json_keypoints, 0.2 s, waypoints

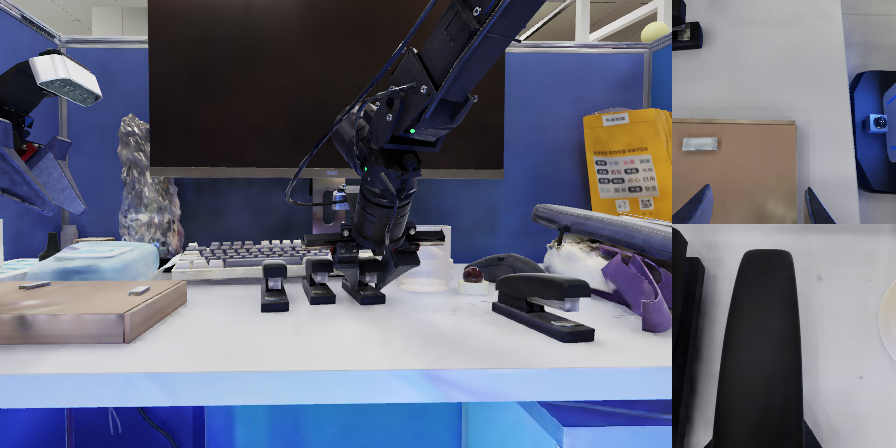R 529 -40 20, 62 11 -78, 19 -98 1, 31. L 360 243 118, 1 -70 -71, -100 -4 2, 46. Camera -32 -5 117, 100 1 -4, 1 -100 0
{"right": {"points": [454.7, -53.1, 112.6, 524.5, -15.1, 19.2, 534.0, -64.7, 19.8]}, "left": {"points": [358.6, 327.0, 203.7, 327.4, 241.5, 118.8, 393.2, 244.1, 117.6]}}

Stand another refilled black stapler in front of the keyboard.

{"right": {"points": [456.8, -52.8, 112.4, 530.7, -29.9, 20.1, 534.3, -49.6, 20.3]}, "left": {"points": [358.7, 327.1, 203.5, 327.4, 241.6, 118.6, 393.3, 244.1, 117.4]}}
